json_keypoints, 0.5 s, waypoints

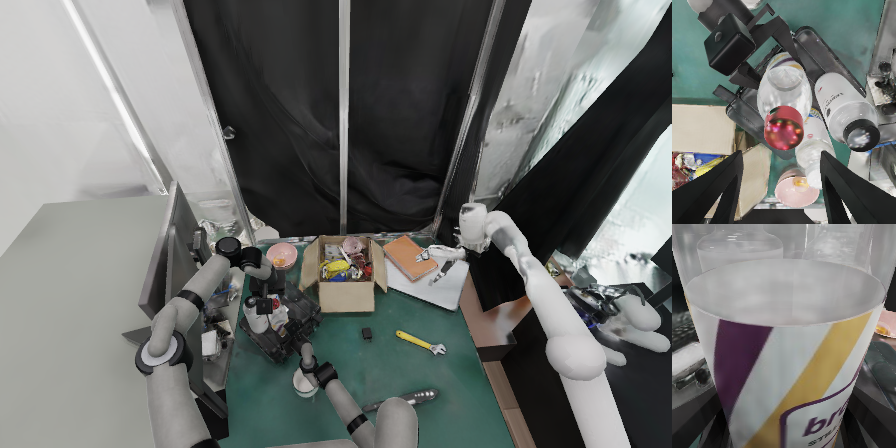R 484 113 214, 75 65 -10, 66 -75 1, 59. L 481 109 413, 0 1 -100, 2 100 1, 49. Camera -60 -65 1280, 69 -4 -72, -8 -100 -2
{"right": {"points": [394.2, 34.4, 226.3, 458.4, 142.4, 214.0, 510.3, 82.8, 214.6]}, "left": {"points": [481.0, 108.4, 533.2, 481.8, 143.7, 413.5, 480.3, 74.9, 412.9]}}

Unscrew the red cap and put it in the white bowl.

{"right": {"points": [394.3, 33.9, 226.1, 462.8, 137.1, 213.8, 506.1, 87.3, 214.3]}, "left": {"points": [483.5, 110.2, 497.5, 483.8, 145.6, 377.8, 482.4, 77.1, 377.1]}}
